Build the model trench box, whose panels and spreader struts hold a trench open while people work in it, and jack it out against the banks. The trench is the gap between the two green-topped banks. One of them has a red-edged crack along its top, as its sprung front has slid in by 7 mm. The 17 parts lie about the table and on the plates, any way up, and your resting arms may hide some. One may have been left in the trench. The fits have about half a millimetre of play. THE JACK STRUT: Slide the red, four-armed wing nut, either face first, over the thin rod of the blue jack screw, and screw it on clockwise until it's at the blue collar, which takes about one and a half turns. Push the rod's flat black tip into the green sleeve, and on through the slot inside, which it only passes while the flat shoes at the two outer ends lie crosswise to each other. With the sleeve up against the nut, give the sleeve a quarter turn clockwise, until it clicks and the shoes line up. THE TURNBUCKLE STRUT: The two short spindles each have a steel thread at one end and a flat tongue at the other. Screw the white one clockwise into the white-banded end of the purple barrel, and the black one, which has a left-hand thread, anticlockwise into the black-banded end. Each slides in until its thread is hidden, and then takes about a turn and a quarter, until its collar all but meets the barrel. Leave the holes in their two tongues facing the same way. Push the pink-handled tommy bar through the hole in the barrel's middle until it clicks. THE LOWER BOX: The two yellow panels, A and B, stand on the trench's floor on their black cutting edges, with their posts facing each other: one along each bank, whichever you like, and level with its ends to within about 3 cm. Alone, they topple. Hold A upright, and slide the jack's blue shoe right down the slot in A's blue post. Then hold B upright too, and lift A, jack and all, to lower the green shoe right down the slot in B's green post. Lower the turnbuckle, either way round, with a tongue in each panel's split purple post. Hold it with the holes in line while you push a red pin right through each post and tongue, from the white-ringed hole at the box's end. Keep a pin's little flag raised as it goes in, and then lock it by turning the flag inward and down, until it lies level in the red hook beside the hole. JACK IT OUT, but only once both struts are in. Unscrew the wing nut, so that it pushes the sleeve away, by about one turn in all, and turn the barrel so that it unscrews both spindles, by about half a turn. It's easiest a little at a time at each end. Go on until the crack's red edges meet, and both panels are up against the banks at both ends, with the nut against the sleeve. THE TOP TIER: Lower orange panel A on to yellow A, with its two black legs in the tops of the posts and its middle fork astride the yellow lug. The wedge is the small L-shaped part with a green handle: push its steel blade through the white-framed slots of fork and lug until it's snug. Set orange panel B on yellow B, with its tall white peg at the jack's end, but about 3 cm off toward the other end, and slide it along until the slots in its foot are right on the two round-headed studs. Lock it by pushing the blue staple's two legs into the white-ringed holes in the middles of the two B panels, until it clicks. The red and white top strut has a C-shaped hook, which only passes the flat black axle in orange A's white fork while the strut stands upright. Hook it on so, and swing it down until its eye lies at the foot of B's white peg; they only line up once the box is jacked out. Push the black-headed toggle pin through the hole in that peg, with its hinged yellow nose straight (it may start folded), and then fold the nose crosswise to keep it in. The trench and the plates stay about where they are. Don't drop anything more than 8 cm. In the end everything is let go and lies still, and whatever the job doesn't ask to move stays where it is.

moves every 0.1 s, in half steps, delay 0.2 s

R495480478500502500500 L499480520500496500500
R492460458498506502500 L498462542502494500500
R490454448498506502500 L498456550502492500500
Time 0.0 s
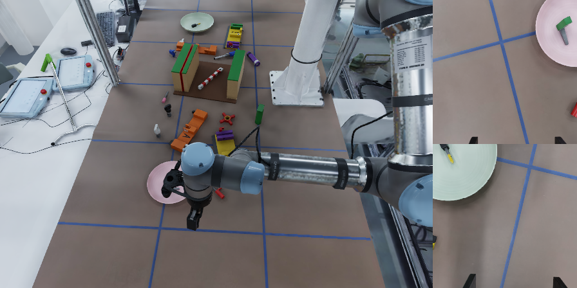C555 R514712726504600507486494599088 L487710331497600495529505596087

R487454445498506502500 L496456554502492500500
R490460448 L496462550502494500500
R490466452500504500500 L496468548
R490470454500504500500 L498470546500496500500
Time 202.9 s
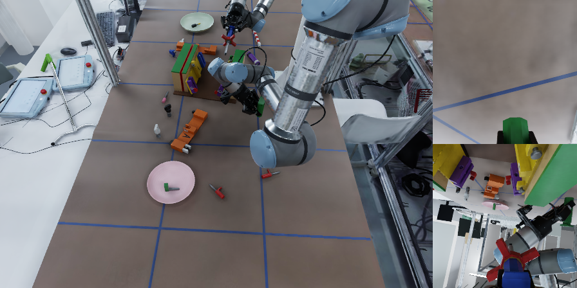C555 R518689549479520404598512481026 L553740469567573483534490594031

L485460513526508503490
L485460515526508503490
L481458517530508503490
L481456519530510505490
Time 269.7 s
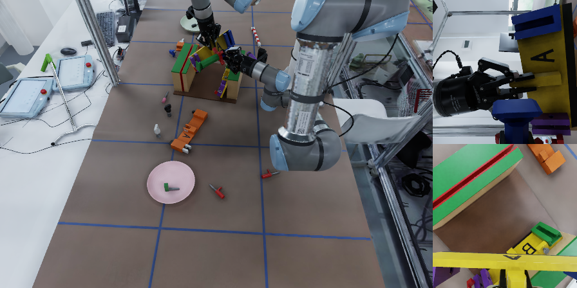C555 R495699537517598512577479560021 L506687510420500560500600501026

R510504492504512498490
R510504492504512498490
R510504492504512498490
R510504494504510500490
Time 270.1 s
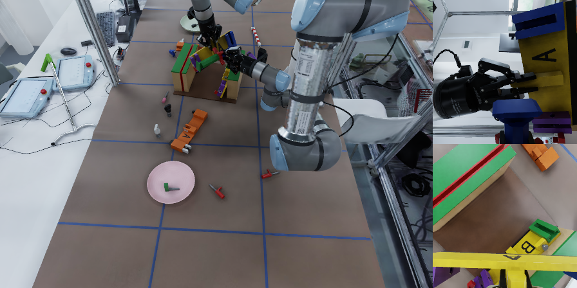C555 R496699536518597514581478554021 L506687510420500561500600501026

R510504494504510500490
R510506494504510500490
R508506494504512500490
R508506494504512500490
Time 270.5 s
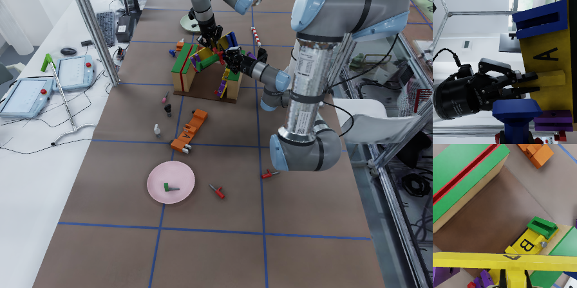C555 R497700536519597514583477550021 L506687510420500561500600501026

R508506494504512500490
R508506494506512500490
R508504494504508500490
R506502494510544506490
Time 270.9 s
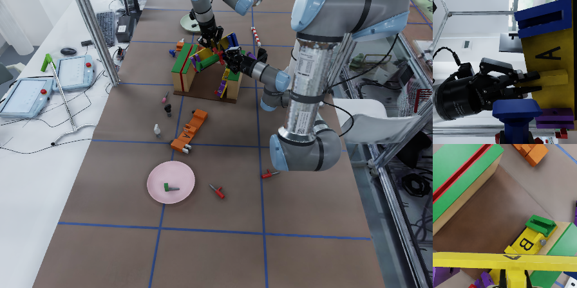C555 R498701536520597515586476545021 L506687510420500561500600501026

R504502494517580511490
R504500496525614517490
R504500496529636521490
R504500496531648523490
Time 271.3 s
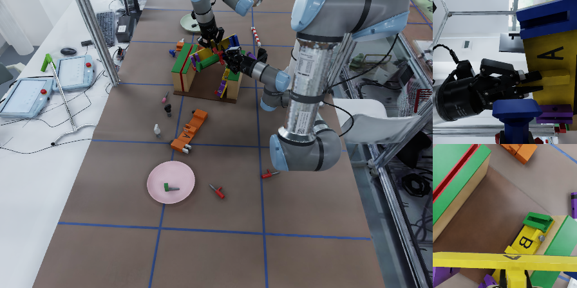C555 R498701535520597516592476530021 L506687510420500561500600501026

R504498496531652525490
R504498496533654526490
R504500496533656526490
R504500496525618519490
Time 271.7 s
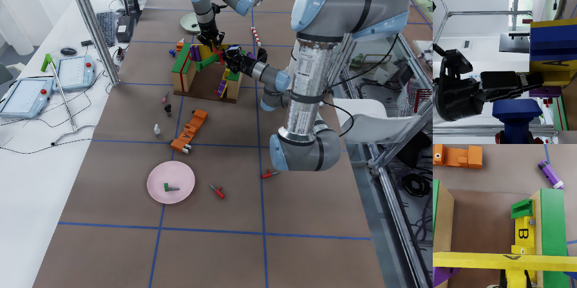C555 R498701535520597516594485470021 L506687510420500561500600501026

R504500496517580513490
R504498496508546508490
R504498496504522504490
R504498496502510502490
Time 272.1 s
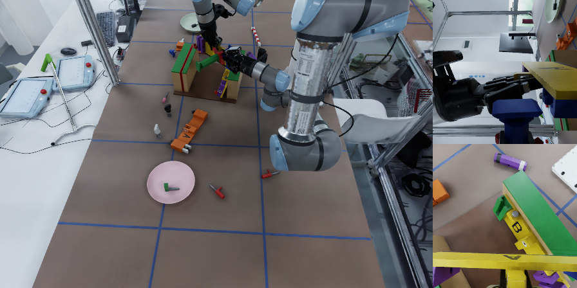C555 R498701535520597516567498425021 L506687510420500560500600501026

R502500496
R502500496
R502500496
hold
